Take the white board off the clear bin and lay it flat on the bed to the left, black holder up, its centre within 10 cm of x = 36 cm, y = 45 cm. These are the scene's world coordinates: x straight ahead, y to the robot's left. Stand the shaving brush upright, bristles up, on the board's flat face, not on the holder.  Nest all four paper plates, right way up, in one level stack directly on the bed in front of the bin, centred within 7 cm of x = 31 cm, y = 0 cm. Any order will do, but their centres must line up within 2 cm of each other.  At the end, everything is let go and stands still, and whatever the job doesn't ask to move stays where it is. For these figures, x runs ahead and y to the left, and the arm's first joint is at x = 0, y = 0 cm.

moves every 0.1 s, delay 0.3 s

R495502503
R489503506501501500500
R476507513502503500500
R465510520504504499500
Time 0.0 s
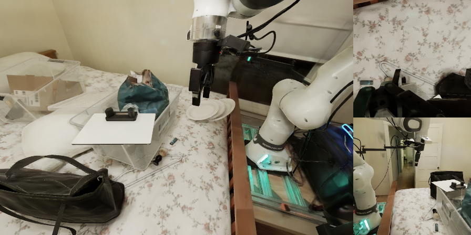C540 R521562342504596474450479416088e637487355

R467509519504504499500
R462510521504504498500
R459510522504505498500
R455511525505506499500
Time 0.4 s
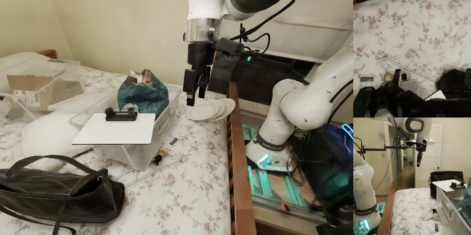C540 R516564345504597475449481416088e633486356

R463508520504505499500
R462509520504505499500
R460509521505505499500
R456510524505505499500
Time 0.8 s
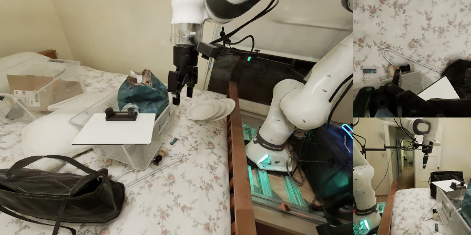C540 R506568350504598478445484418088e622485358

R464508519504504499500
R462509519504505498500
R459510521505505498500
R455510523505506499500
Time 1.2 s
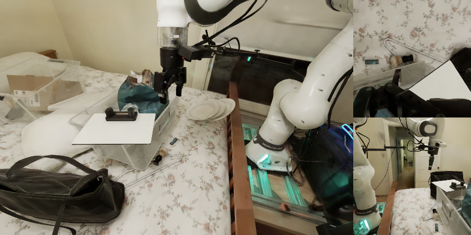C540 R496571356504598481442487419088e612484360

R463508518504505499500
R462510519504504499500
R460512520504504499500
R455513523505505499500
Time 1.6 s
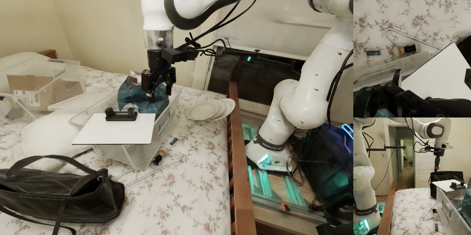C540 R487573361504599485439490421088e603485362

R463511518503504499500
R462514519503504499500
R461515521503504499500
R460516522503504500500
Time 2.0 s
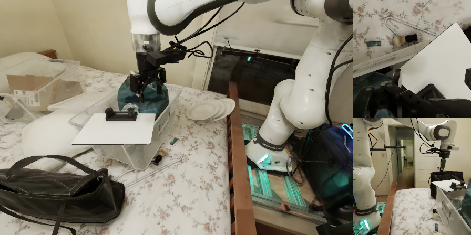C540 R476577367505599488436494423088e591488366

R466514519503504500500
R469513517502503500500
R472512516502503500500
R475510515502503500500
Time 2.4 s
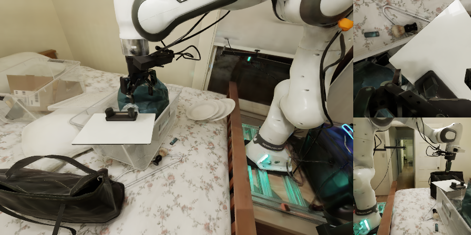C540 R468581371505599490435496424088e582492368

R478509514502503500500
R482507512502502500500
R485505510
R488504509
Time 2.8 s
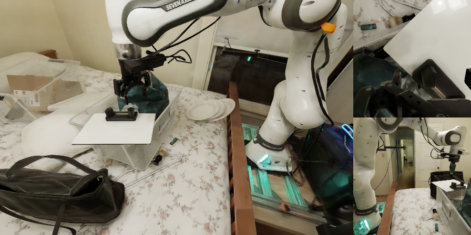C540 R460586375505599491433497426088e574496370

R489504509
R490504509502502499500
R490505509502502499500
R492504508502502499500
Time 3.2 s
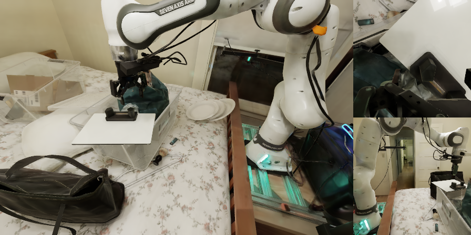C540 R456588376505600492433497426088e571499371

R495503507
R497501506
R498500505
R499499505
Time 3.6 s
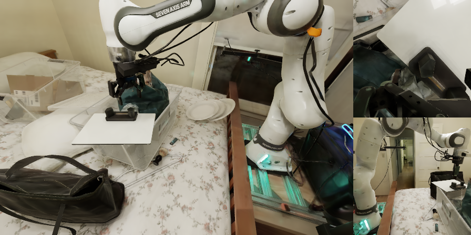C540 R454589378505600492432497426088e569500372

R500499504
R501500503
R501500502
hold
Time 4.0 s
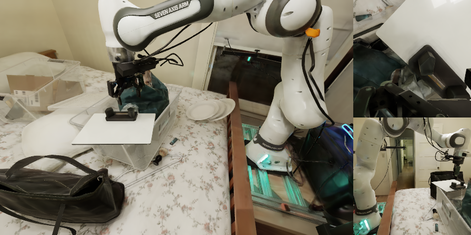C540 R453589378504600493432498427088e568501372

hold
hold
hold
hold
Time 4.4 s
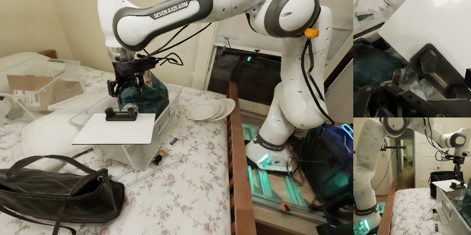C540 R453589379505600493431499427088e568501372

hold
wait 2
R500506500500500500474
R499511500500500500474
R498524501500500500477
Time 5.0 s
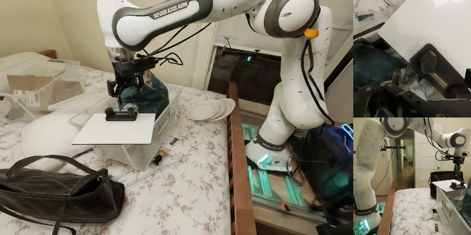C540 R453589379505600494431499427088e567502372

R496535502501500500488
R496540501
R496541500
R498532499
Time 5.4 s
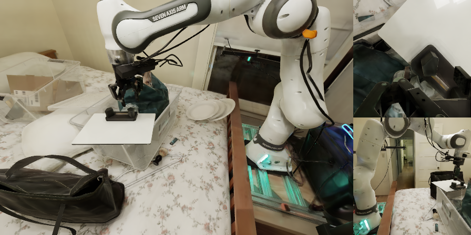C540 R453592379507600494431500427063e566502372

R499523499
R500512500
R500505500500500503500
R501501500500500503500
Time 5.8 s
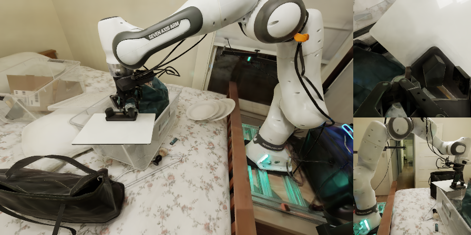C540 R452603379508599494432501427062e563505373

R501501500500500503500
R501501500500500503460
R501501500500500503460
R502500500500500502460
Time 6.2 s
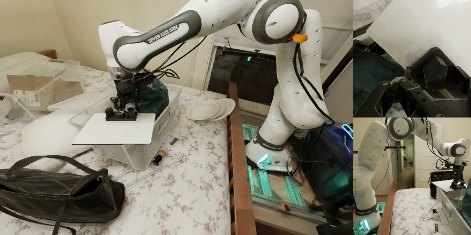C540 R452605379508599494432501427062e562506373

R504499500500500501460
R504497500500500501462
R503497499500500501473
R502497499500500500474
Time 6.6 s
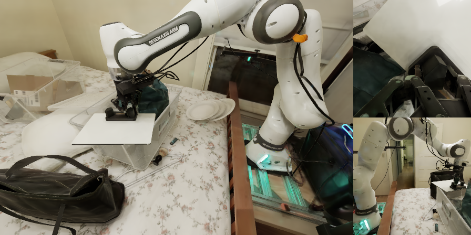C540 R451606379506600494431500427032e562506373

R501497499500500500474
R501492499500500500474
R501487499
R507476496
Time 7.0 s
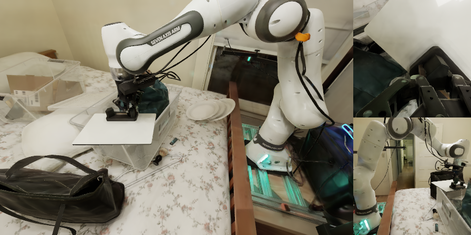C540 R452606379506600495431500427026e563505373

R512466494
R523462488500502500490
R533462482
R534469480499503499490
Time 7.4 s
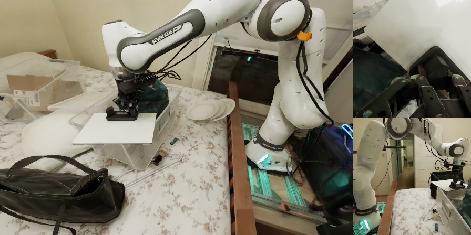C540 R453604379505600495432500427026e565503372

R539478476499504499490
R543485474498505499490
R545490472499506500490
R534492477499505501490
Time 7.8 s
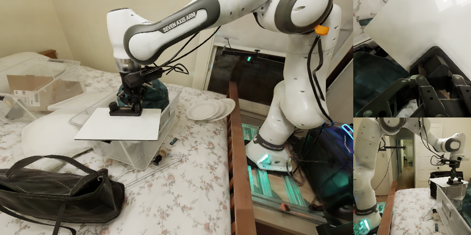C540 R460596377505600496430501428026e573497370

R532492477499505502490
R533491476499505503490
R536491474499505503490
R529490477499504503490
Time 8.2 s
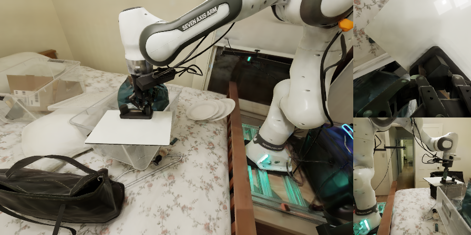C540 R473595371507600496427503431026e583492367

R531489476499505503490
R532489475499505504490
R535489474499506504490
R528489477499505504490
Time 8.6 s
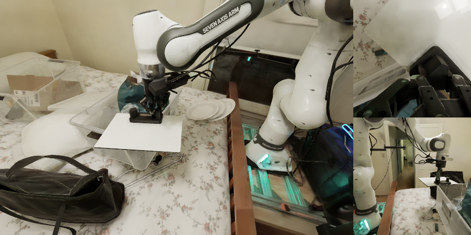C540 R484596365507600496425503434026e593488364

R529488477500505504490
R530488476500505504490
R533488473500505504490
R525487476499504504490
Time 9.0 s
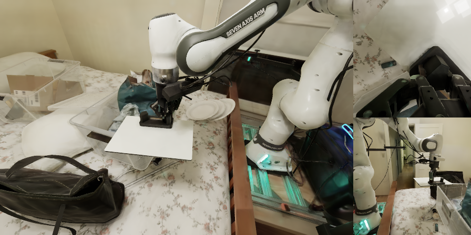C540 R496596360506600496422503438026e603485361

R526486476499504504490
R527486476499505504490
R531486474500506504490
R524486476500504504490
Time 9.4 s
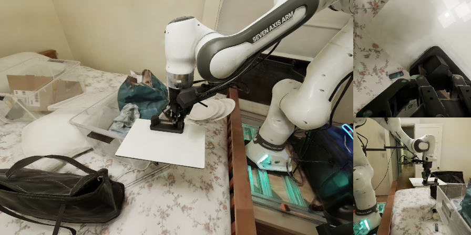C540 R507597354506600497419503441026e614484359

R524488473500504505490
R523490470499504505490
R522492468499505505490
R516499463499504504490
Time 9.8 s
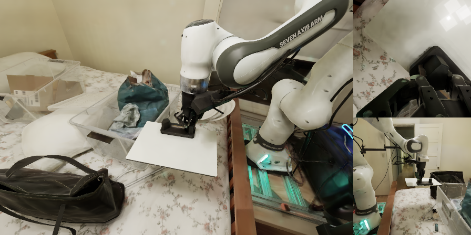C540 R518597349506600497417503445026e625485357

R509504459500503504490
R502506459499502504490
R493511457499501504490
R486514456498501503490
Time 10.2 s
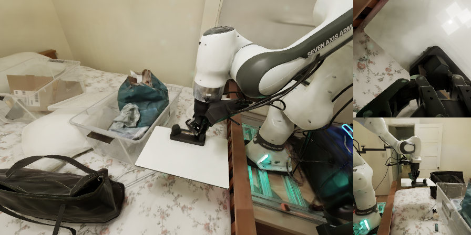C540 R527600341505600498414503448026e633486355

R481518453498501502490
R480514459
R479516456497500500490
R477517453497500500490
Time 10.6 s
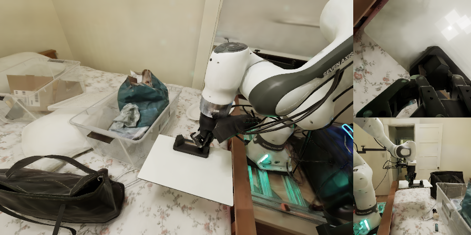C540 R530607333502600500414501450026e633486354

R475519448497500501490
R476513453497499501490
R475515452497499500490
R474516451
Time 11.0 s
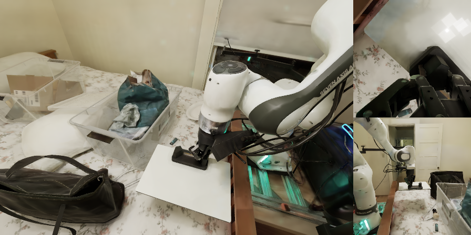C540 R529615325502600500413501450026e624485353

R472520447
R474515452
R474519451497500500490
R474522451497500500490
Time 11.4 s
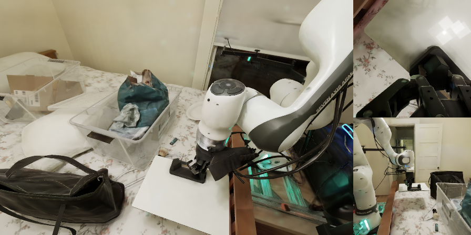C540 R527622316501600500413501450026e613485352

R473526449497500500490
R476520454496500500490
R477524456496500500490
R477529459496500500490
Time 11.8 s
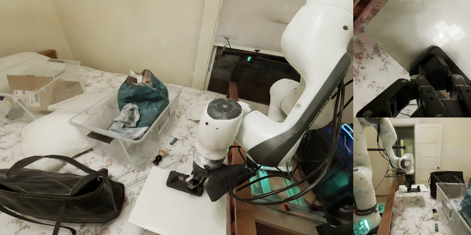C540 R525630308501600501413501450026e600487352

R476534461497500500490
R477526467497501500490
R478531471497501500490
R477535475
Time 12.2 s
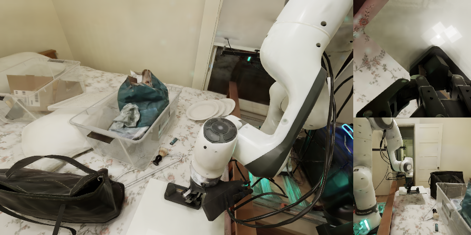C540 R524639301502600500414501449026e587491352

R478534477
R480536479
R480537479
R480531481
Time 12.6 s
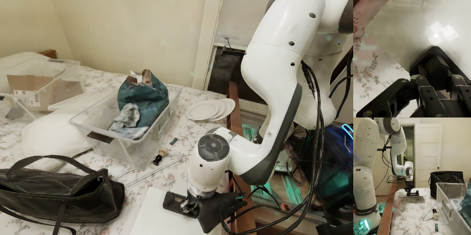C540 R523649297503600499414502449026e576496350

R480525483
R480517484
R480511485
R481505486
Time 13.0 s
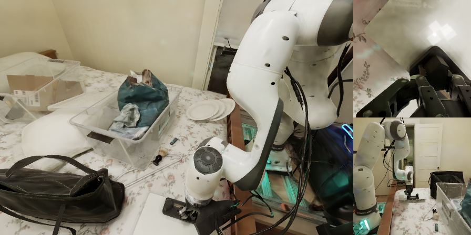C540 R523660296503600498414502450026e568502347

R482502486
R483500487
R483500487
R483500488499500502529
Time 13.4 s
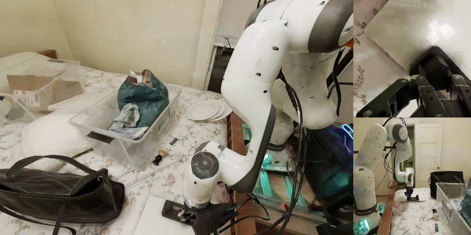C540 R522664295504600498414502450026e565505346

R483500488499500502529
R485500489500500502529
R492502493500500501520
R498499497501500499510
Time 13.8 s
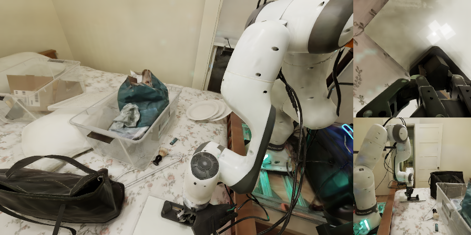C540 R521663294503600497414501450031e564506345

R502494501
R503480504
R504467504
R504462505
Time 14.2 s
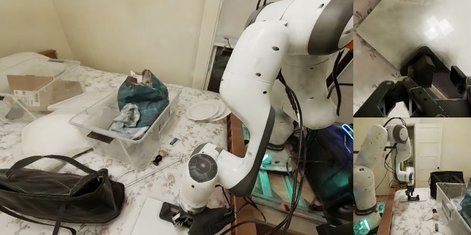C540 R517662291500600496414498450055e564506345

R505462508
R507472510
R510483512
R514492512501499497500
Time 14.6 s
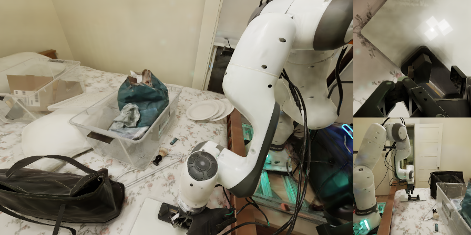C540 R515656290500600496413498451055e566504346

R515496512501499497500
R515497512501499497500
R514496511501499497500
R511495510
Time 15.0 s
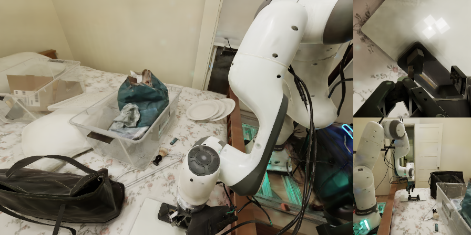C540 R514652289499600496413497451055e570501347

R507495507
R504496504
R501498501
hold
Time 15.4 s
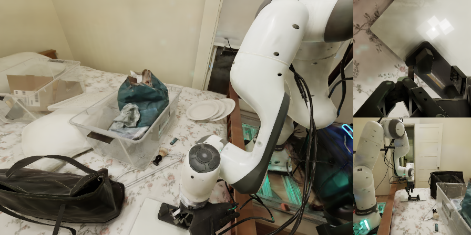C540 R517651292501600497413500450055e571500348

hold
R499502499
R499502499
R499502499
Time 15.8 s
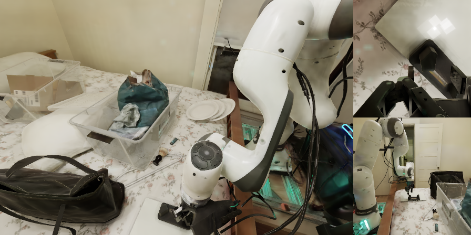C540 R518650293501600498413500450055e572499349

R499502499
R499502499
R499502499
R499502499
R499502499
R499502499
R499502499
R499501499
R498501498
R498500498
R498500498
R498500499
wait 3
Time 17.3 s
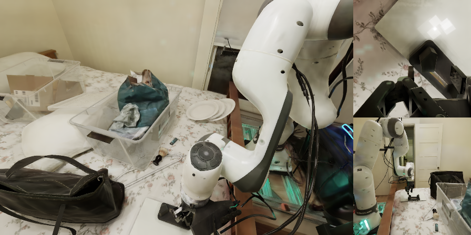C540 R518651293502600497413500450055e572499349

hold
R498499512501502498491
R496498523502504496491
R497495537501507493494
R497492546500508491500
R499489550499509489500
R502488535499506492500
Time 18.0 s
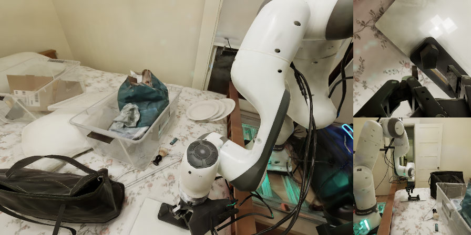C540 R517651295504600498412502453046e571499350

R507485533496508491500
R511483533492510489500
R511484527493507492500
R510483527490508493500
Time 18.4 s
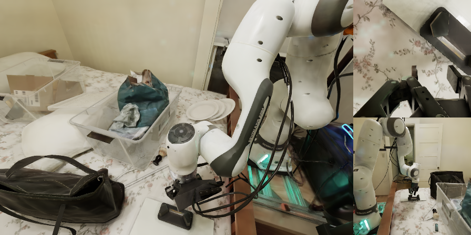C540 R515651309514599495408511462046e571499356

R512483524487509493500
R511481519483511495500
R508481518481511497500
R502481514481511500500
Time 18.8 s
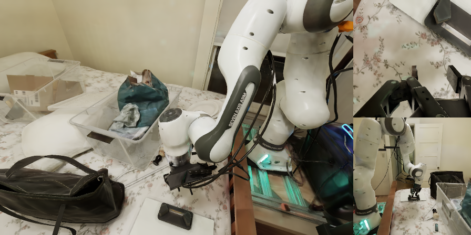C540 R516648316522596483406516470046e572497362

R499481510481511502500
R493482507482511506500
R489483507482512508500
R484486509484512511500
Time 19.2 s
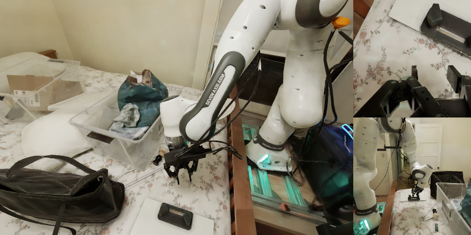C540 R514644320521589459403513479046e575496370

R480489512486513513500
R475494516489514515500
R472498519491516516500
R471503524494517517500
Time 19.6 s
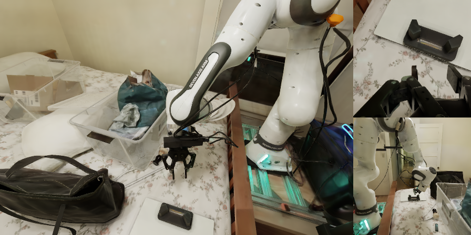C540 R508639321507579439400502491046e576496376

R470507528496517517500
R473512533500517516500
R473515536502517515500
R480513528503513510500
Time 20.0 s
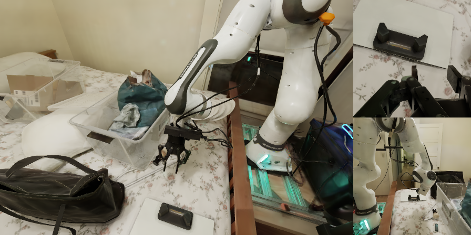C540 R498637326482571432402484509046e577497382

R483516530505512508500
R485518533508513508500
R487518532508512507500
R493523537511511505500
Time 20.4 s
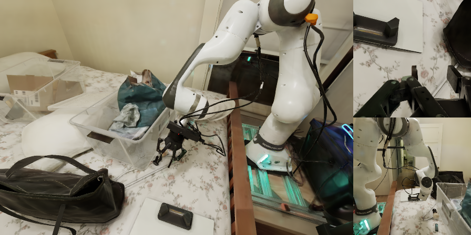C540 R491640335461567436408470524046e575501389

R497528540513511503500
R500528537513511502500
R505528534514509500500
R507525530513508499500
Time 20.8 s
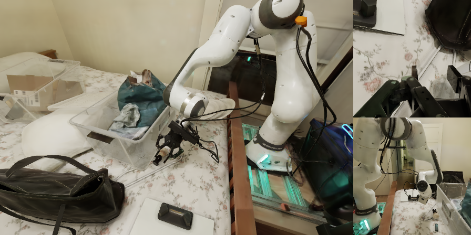C540 R487645346446567449416459535046e572504393

R508522526511506498500
R508518522509505498500
R507514518508504499500
R507512515506503499500
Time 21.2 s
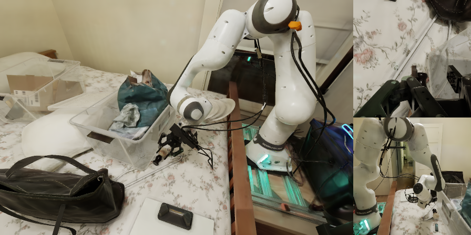C540 R487653357440572464420453538046e568506390

R508511511505503499500
R508509509504502498500
R508509508504502498500
R508508507504502498500
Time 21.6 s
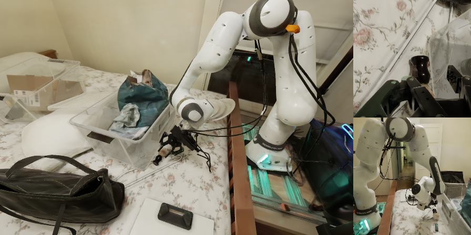C540 R488657362439574472422451538046e566507388

R508508507504502498500e495499486
R508508506503501498500e495499486
R507505503
R506502501
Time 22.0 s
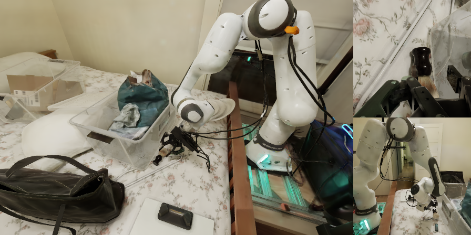C540 R489659365439576476423450539046e565507387

R505500501
R505500501
R505500501
R505499500
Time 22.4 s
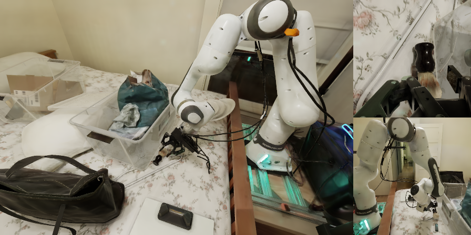C540 R490661366440577478422449537046e564507384

R504499499
R504498499
R504498499
R504498500
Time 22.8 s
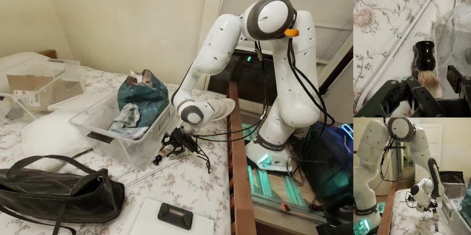C540 R490661366440577479422450538046e564507384

R503498501
R502497501
R501497501
R500498500
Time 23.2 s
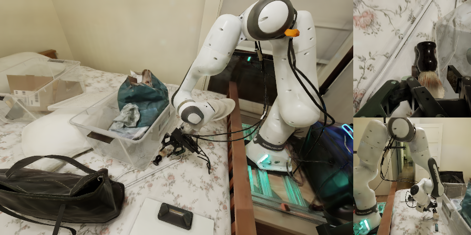C540 R491662366440577478422450538046e564507383

hold
hold
hold
hold
